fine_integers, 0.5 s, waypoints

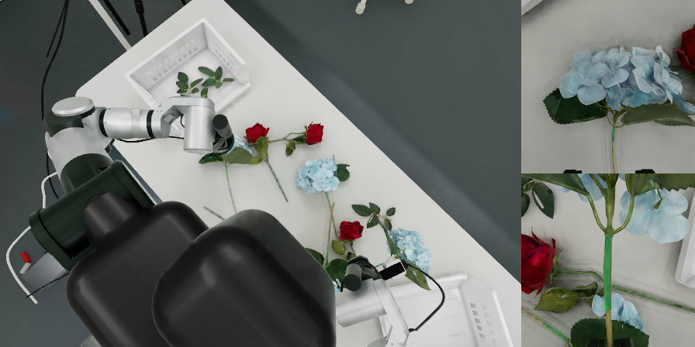R 278 -281 186, 32 -16 -93, -33 -94 5, 3. L 226 296 190, 6 6 -100, 82 -57 2, 27. Camera 153 20 1056, 13 13 -98, 72 -69 0
27793,-28128,18578,29498,-4810,5316,295,22645,29576,19023,-27571,-14459,-1321,2707

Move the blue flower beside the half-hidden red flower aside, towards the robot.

14546,-29809,18446,25478,-12545,6012,0,22644,29569,19023,-27568,-14467,-1312,2566
